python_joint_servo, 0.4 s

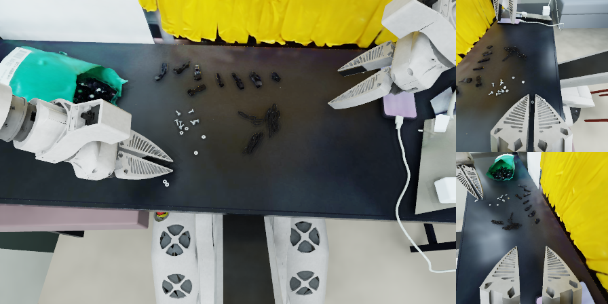R joints -40 -60 -48 -100 20 -47 61, 554 -196 70, 19 46 -87, 92 -38 0, 69. L joints 24 78 85 -113 -32 18 -50, 419 151 23, 2 -56 -83, -100 -3 0, 11. Camera 236 29 549, 37 0 -93, -3 -100 -1
right.servo_j([-0.699, -1.054, -0.831, -1.749, 0.355, -0.812, 1.057])
right.gripper.move(0.069)
left.servo_j([0.427, 1.360, 1.478, -1.977, -0.561, 0.315, -0.865])
left.gripper.move(0.011)

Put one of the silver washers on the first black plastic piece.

left.servo_j([0.434, 1.358, 1.476, -1.973, -0.559, 0.313, -0.861])
left.gripper.move(0.013)
